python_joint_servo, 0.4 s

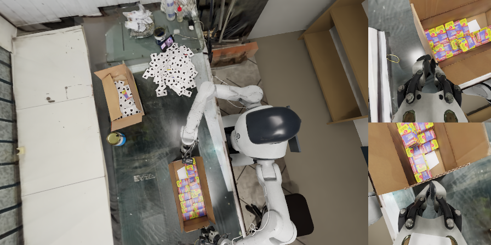R joints 2 -70 13 -84 -6 -12 63, 469 92 202, 16 62 -77, 97 -24 1, 0. L joints 103 48 -50 -84 -33 -50 -1, 404 564 208, 54 -25 -81, -26 -96 12, 0. Camera 475 48 1388, -2 -17 -99, -99 12 0
right.servo_j([0.033, -1.225, 0.222, -1.467, -0.102, -0.212, 1.095])
right.gripper.move(0.000)
left.servo_j([1.806, 0.842, -0.867, -1.467, -0.582, -0.873, -0.025])
left.gripper.move(0.000)

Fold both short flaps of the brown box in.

right.servo_j([0.036, -1.412, 0.210, -1.316, -0.148, -0.202, 1.118])
left.servo_j([1.934, 0.937, -1.075, -1.432, -0.792, -0.822, -0.387])
